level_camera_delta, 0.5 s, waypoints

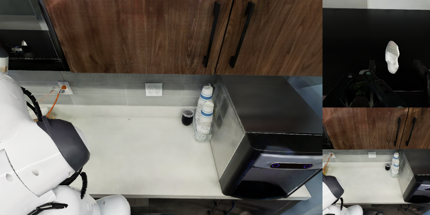R -582 329 705, -3 39 92, 100 1 2, 61. Camera 1004, 1 68 73, 100 -2 0

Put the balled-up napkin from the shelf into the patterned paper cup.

R499502513502499499499
